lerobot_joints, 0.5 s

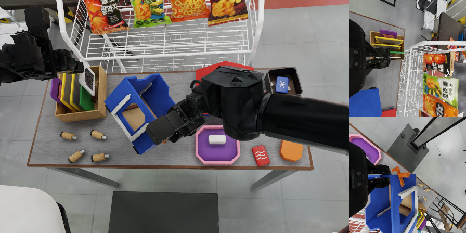R joints -88 -58 110 -119 -12 15 46, 361 -88 133, -4 45 -89, 80 55 25, 6. L joints -49 29 -33 -83 119 58 84, 577 197 190, 42 4 -90, 8 -100 0, 5. Camera 135 -192 839, 37 11 -92, 0 -99 -12
{"right_j1.pos": -88.4, "right_j2.pos": -57.9, "right_j3.pos": 109.7, "right_j4.pos": -119.4, "right_j5.pos": -12.5, "right_j6.pos": 15.0, "right_j7.pos": 46.4, "right_grip.pos": 7, "left_j1.pos": -49.4, "left_j2.pos": 28.8, "left_j3.pos": -32.9, "left_j4.pos": -83.3, "left_j5.pos": 119.1, "left_j6.pos": 58.4, "left_j7.pos": 83.6, "left_grip.pos": 5}

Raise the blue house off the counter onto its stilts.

{"right_j1.pos": -76.4, "right_j2.pos": -64.7, "right_j3.pos": 107.9, "right_j4.pos": -109.3, "right_j5.pos": -31.0, "right_j6.pos": -2.7, "right_j7.pos": 38.2, "right_grip.pos": 0, "left_j1.pos": -52.0, "left_j2.pos": 31.9, "left_j3.pos": -38.5, "left_j4.pos": -84.4, "left_j5.pos": 121.3, "left_j6.pos": 54.4, "left_j7.pos": 80.8, "left_grip.pos": 0}
